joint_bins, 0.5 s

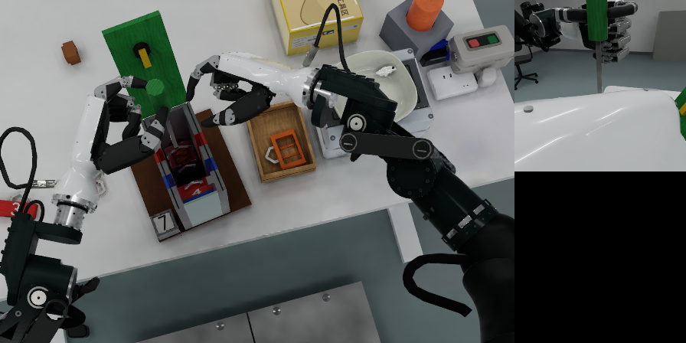R joints 52 -12 47 55 -72 26 6, 501 -20 296, -26 96 -10, 97 25 -3, 37, tips -27 121 160, -32 179 177, -33 125 126, -53 131 115, -72 137 105. L joints -35 19 -55 -98 58 17 21, 489 23 385, 18 -96 21, 98 18 0, 20, tips 30 120 194, 31 178 204, 39 130 153, 60 135 147, 81 139 140. Camera 155 -14 1118, 28 -7 -96, -25 -97 0

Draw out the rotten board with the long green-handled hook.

102 140 151 137 158 114 146 121 128 127 128 128 129 128 128 128 128 128 128 128 128 128 128 128 128 128 128 128 128 128 0 128 128 128 128 128 128 128 128 128 128 128 128 128 128 128
